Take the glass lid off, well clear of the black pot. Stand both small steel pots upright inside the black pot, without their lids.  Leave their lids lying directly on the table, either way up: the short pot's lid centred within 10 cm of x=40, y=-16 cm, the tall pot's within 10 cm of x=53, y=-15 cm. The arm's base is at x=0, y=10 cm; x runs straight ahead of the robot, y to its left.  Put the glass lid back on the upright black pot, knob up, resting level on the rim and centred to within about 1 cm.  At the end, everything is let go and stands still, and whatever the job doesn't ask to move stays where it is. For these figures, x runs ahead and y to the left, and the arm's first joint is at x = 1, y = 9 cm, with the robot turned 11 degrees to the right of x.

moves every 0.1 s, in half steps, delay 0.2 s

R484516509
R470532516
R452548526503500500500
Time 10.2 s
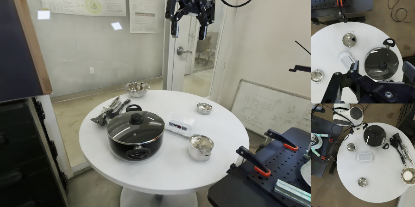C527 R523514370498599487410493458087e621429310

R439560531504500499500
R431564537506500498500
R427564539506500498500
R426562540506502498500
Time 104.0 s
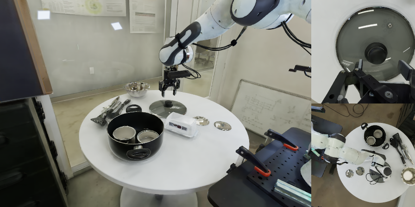C527 R522606479500600500410500457073e580490388

R497540510
R495536511
R495526511
R495522511
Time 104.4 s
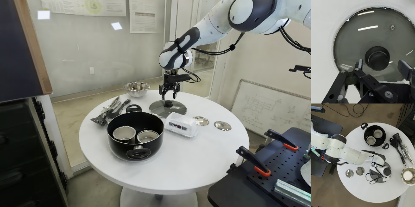C527 R523612479501600498410500457073e580494389

R495520511
R495520511
R495520511
R494520512
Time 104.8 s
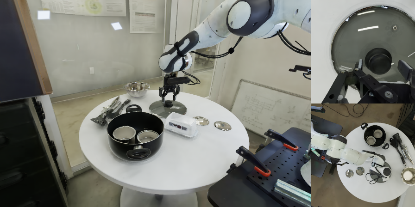C527 R523615479501600498410500457073e580497389

R494522512
R494516512
R494512512
R494506512
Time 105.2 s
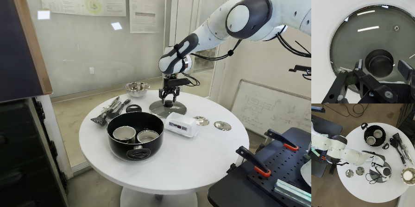C527 R523617478501600498410500457073e579499389

R494504512
R494502512
R494504512
R496504508
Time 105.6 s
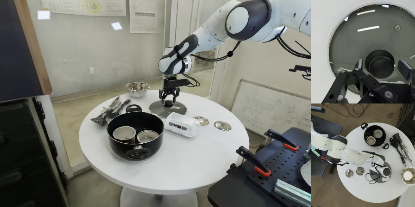C527 R523618479501600498410500457073e579500389

R499504506
hold
hold
hold
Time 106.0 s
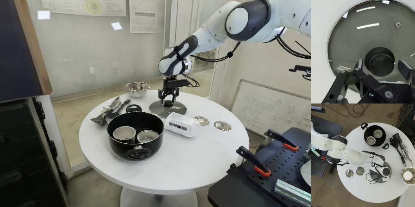C527 R522618480499600500410499457073e579500389

hold
R502498499500500497460
R502498499500500497460
R502498499499500498460
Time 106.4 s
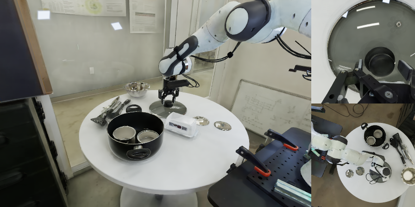C527 R522619480499600500410499457070e579500389

R499498498499500498460
R502498499499500498460
R502498499499500498460
R502498499499500498460
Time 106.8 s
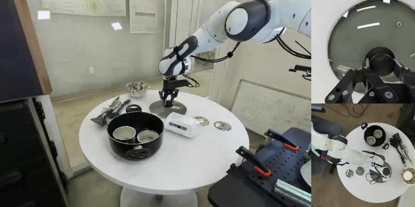C527 R522619480500600500410500457047e579500389

R502498499499500498460
hold
hold
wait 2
R502474499
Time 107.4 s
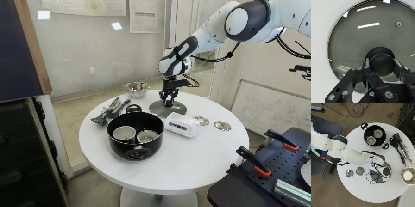C527 R522619480500600500410500457047e579500389

R500450500
R500412500
R499378498
R496356488
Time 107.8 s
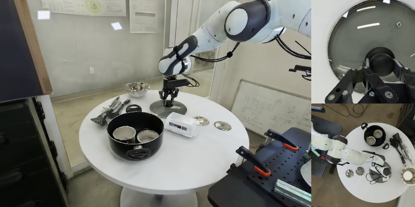C527 R522618480501600500410500457047e579499389

R496350473
R493366451
R490384434
R486406414
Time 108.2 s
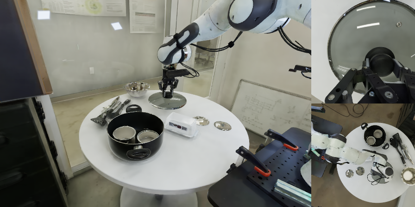C527 R520599482501600501410501456047e579489387

R484422404
R479436395
R475442392
R473452392
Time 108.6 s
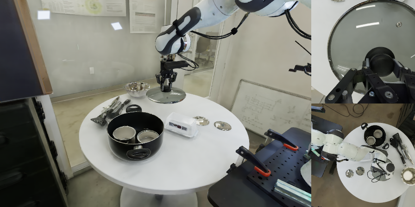C527 R516590472502600500410502456047e579478382

R471458393502504506490
R469466394505504507490
R469470394505502507490
R469472394505502507490
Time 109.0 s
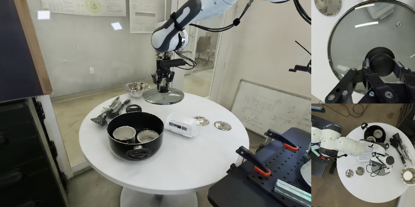C527 R510587459503600498410502456047e577470376

R469472394503502505490
R469470397503502505490
R467470398505502507490
R468470400505502507490
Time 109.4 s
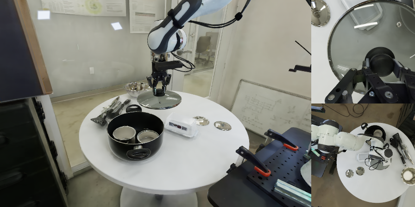C527 R505587447503600498410502456047e576465372

R468470400506502505490
R468470400506502505490
R470470402506502505490
R470470402506500505490
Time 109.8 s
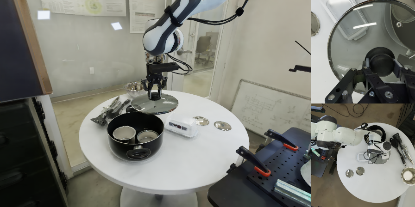C527 R498586432503600497410501457047e574461366

R471470403506500505490
R469472404507500507490
R470472406507500507490
R470472406506500505490
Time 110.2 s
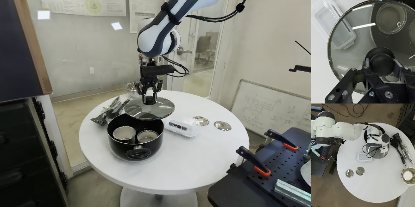C527 R492586419503600497410501457047e572458361

R471472408506500505490
R482470432506500505490
R483472438507500507490
R486472446507502507490
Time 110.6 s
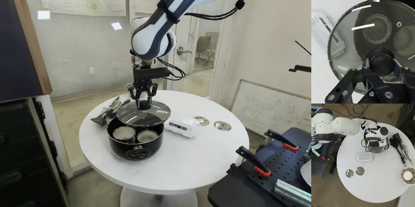C527 R488586408503600497410502457047e571456357

R487472448507502507490
R487472450506500505490
R489472454505500507490
R491472460505500507490
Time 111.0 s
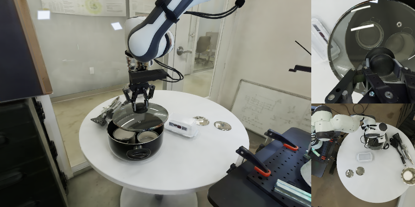C527 R484586400503600498410502457047e570455354

R496474466505500507490
R498474472507500507490
R499474474507500507490
R496472473506500508490
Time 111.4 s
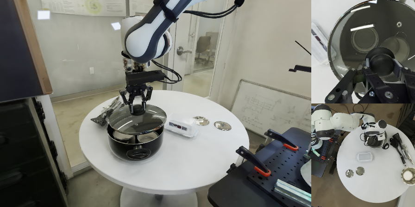C527 R483586397503600497410502457047e569455353

R496472471505500507490
R496472473505500507490
R499472478505500507490
R502474482505500507490
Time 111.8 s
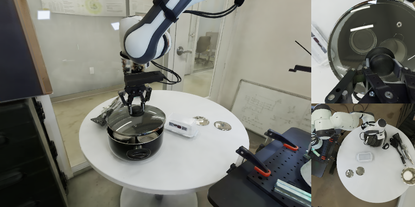C527 R482586394503600498410502457047e569455352

R502474486505500507490
R502474486505500507490
R502472486505500507490
R505476487505500507490
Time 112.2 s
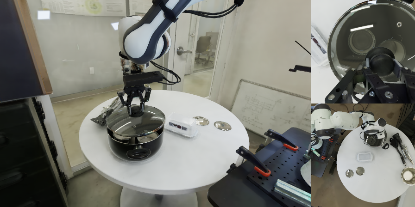C527 R481585394503600498410502457047e569454351

R509484489
R513494494
R509502499
R504506502
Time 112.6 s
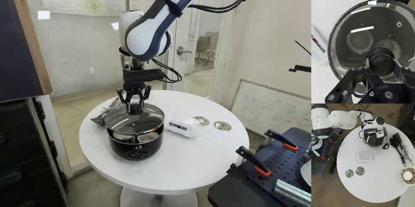C527 R481582392500600500410500457047e571452350

R498506504
R492504503
R492502503
R491502501
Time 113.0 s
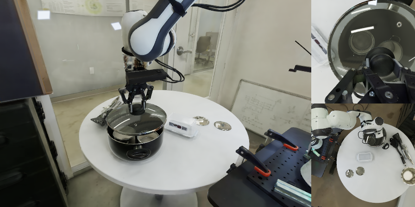C527 R483582392500600500410500457047e572451350

R492502503
R492502503
R493502505
R493504505
R495504503
R497504502
R497504502
R498504501
